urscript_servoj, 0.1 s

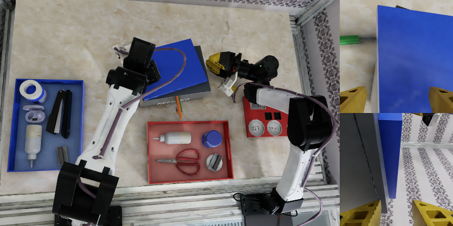R joints 5 139 76 67 -71 -88, 498 -102 110, 25 97 1, -3 0 100, 30. L joints -17 108 88 -42 4 -42, 432 139 127, 41 -20 -89, 29 -89 34, 60. Camera 153 202 860, 20 -19 -96, -5 -98 19
servoj([0.0803, 2.4200, 1.3200, 1.1626, -1.2331, -1.5399]) # right
rq_move(174) # right
servoj([-0.2968, 1.8816, 1.5298, -0.7379, 0.0631, -0.7288]) # left
rq_move(92) # left

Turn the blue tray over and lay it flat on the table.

servoj([0.0795, 2.4229, 1.3190, 1.1387, -1.2150, -1.5327]) # right
rq_move(173) # right
servoj([-0.3003, 1.8805, 1.5189, -0.7186, 0.0618, -0.7326]) # left
rq_move(90) # left
